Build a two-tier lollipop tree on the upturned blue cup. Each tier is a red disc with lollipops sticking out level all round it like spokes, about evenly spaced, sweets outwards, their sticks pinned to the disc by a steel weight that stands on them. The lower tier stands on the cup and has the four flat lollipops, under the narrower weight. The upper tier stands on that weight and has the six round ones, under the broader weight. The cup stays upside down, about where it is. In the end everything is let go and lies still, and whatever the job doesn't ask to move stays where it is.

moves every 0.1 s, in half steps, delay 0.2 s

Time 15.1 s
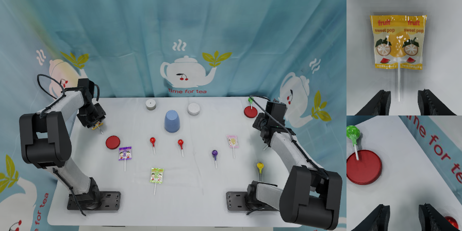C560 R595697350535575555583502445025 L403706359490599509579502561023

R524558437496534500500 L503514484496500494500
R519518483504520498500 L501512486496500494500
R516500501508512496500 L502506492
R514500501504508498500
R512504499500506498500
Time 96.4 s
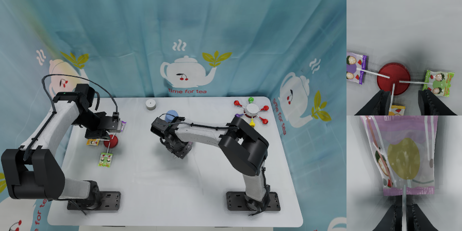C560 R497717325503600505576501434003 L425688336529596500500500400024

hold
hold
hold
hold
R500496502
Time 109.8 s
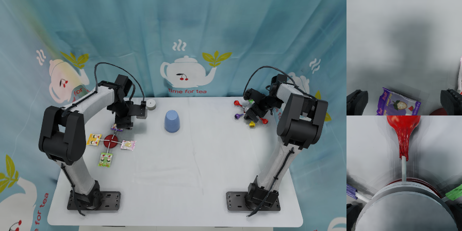C560 R586717378474595518566504575081 L443703362516599505512503401066

L608500638517432441500
L582500606513448455500
L564498576512464465500
L545496546507480478500
L532498530505490484500
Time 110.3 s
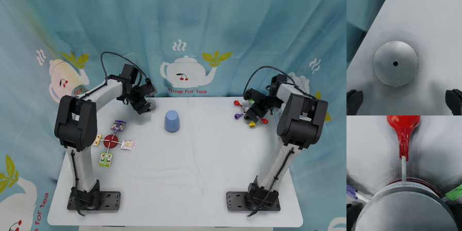C560 R586717378474595518566504575081 L459704385538589526553502415073

L523504521503496488500
L521508515503498490500
L519510511502500492500
L519510511502502492500
L514510507500502494500
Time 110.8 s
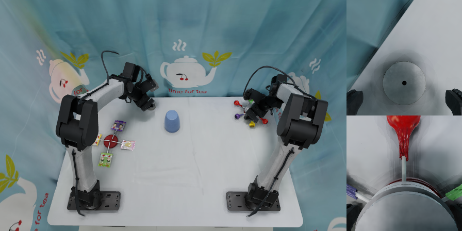C560 R586717378474595518566504575081 L461702388540586530558501418073

L510506505
L506498506
L504494504
L502496502
L500498500
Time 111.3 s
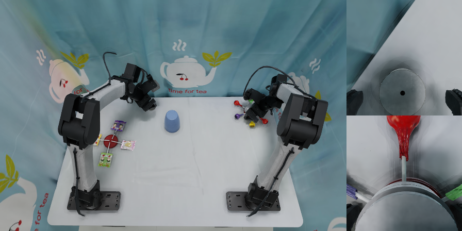C560 R586717378474595518566504575081 L463704389543586529557499418073

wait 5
L498514498
L498524500
L498542500
L496558498
L496562494
L496560492
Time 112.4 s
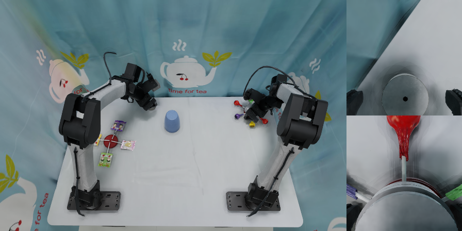C560 R586717378474595518566504575081 L464705390544585530557500418073

L496542496
L496530496
L496522496
L496520492
L493522490
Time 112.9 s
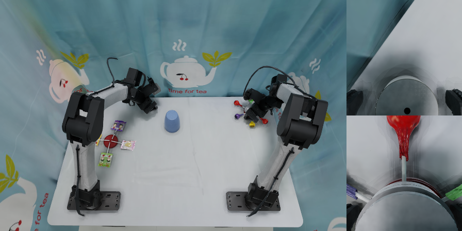C560 R586717378474595518566504575081 L464711391544585530557500418073

L493522490
L493522488
L493518490
L496512494
L498504500
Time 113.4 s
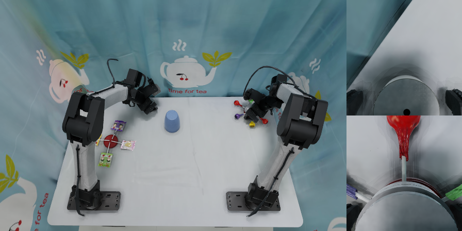C560 R586717378474595518566504575081 L463714389543585529557499418073

hold
hold
hold
L498500500500500500460
L498500500500500500460
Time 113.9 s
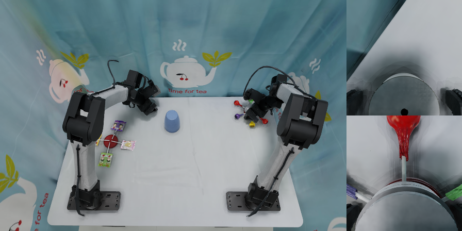C560 R586717378474595518566504575081 L463714389543585529557499418073

L500500500500500500460
L500500500500500500460
L500490498500500500460
L498480498500500500460
L483448481
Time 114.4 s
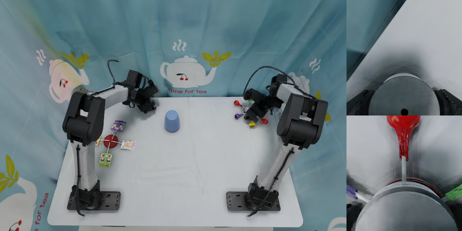C560 R586717378474595518566504575081 L463714389543585529557499418051

L468416464
L438404427
L413394409506502500490
L396412396510502497490
L396440390510506495490
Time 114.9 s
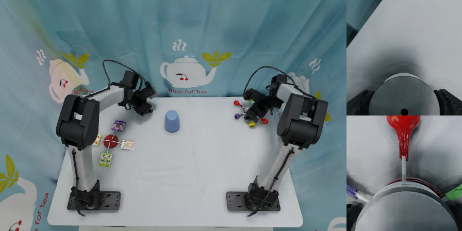C560 R586717378474595518566504575081 L457709381541587526557497418051

L399464384508508496490
L401472383508510496490
L405472387510512495490
L410472391512512493490
L429484408510514493490
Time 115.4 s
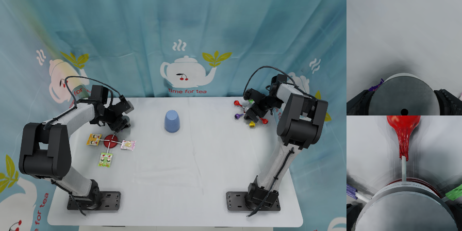C560 R586717378474595518566504575081 L431703355540588527560497420051

L449498421508516494490
L479506451508516496490
L498508470508516494490
L507498490510512495490
L508492504512508493490
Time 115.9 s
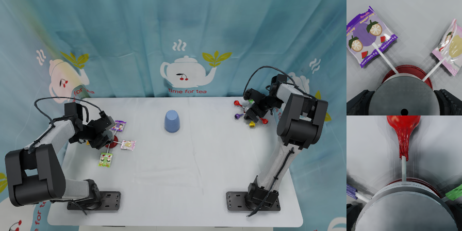C560 R586717378474595518566504575081 L418706340541587526558497419051

L508488508510504495490
L508486506508504494490
L508486504506504494490
L508486502506502494490
L508486502506502494490
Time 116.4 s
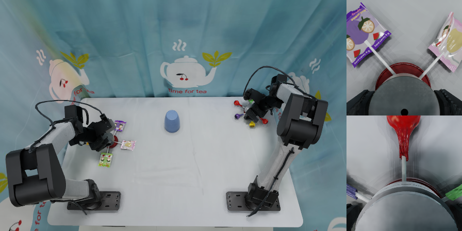C560 R586717378474595518566504575081 L418707341542587527556499417051

L508486502506502494490
L506486502504502496490
L504488502
L502490502
L502492502
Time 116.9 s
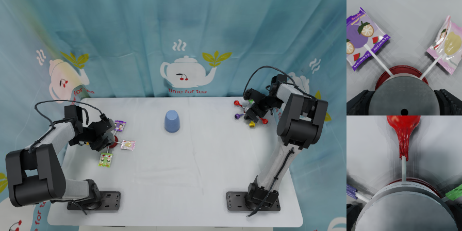C560 R586717378474595518566504575081 L419706341544585528555499417051

L500494502
hold
hold
hold
L498498504
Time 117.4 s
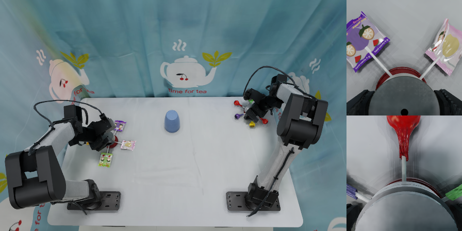C560 R586717378474595518566504575081 L420706341544585529555500417051

L498498504
L498504504
L498512504
L498518504
L500524502
L500526498
L502528494
L501526490
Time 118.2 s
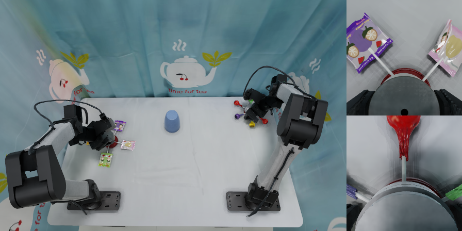C560 R586717378474595518566504575081 L419706342544585530555501417051

L501526490
L501522490
L501522490
L503520488
L503520488
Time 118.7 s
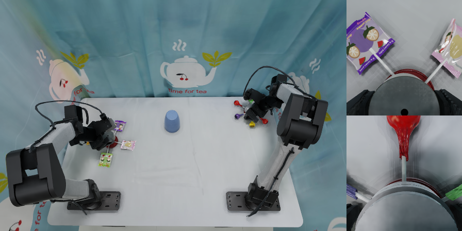C560 R586717378474595518566504575081 L419707342544585531555502417051

L501516490
L500510494
L500504498
hold
hold
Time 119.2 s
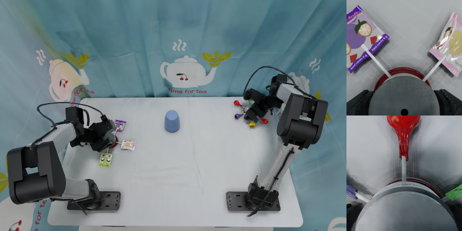C560 R586717378474595518566504575081 L419709341544585529555500417051

L498500498500500500531
L500500498500500500531
L500500498500500500527
hold
L500500498498500502500
